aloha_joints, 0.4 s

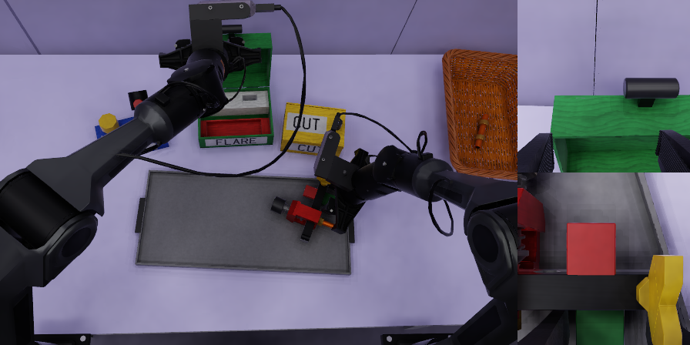R joints 13 104 -45 30 25 -85, 297 -181 25, 12 29 -95, 94 -35 1, 45. L joints -38 121 -98 55 38 -78, 514 49 204, 78 5 -62, 7 -100 1, 59. Camera -4 -6 855, 39 -4 -92, -1 -100 4
[-0.657, 2.118, -1.715, 0.964, 0.659, -1.355, 0.59, 0.235, 1.813, -0.780, 0.530, 0.442, -1.486, 0.45]

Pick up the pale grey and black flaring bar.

[-0.657, 2.118, -1.715, 0.964, 0.659, -1.355, 0.60, 0.236, 1.812, -0.768, 0.542, 0.442, -1.489, 0.46]
